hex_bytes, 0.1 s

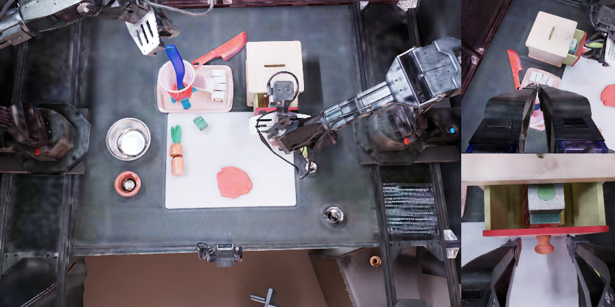R 129 992 347, 1 81 58, 100 -2 2, 46. L -114 723 438, 58 78 23, 36 0 -93, 0. Camera 1070, 1 97 24, 100 -1 0

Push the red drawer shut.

8687FE84F80080080048C800800800800800800FFF
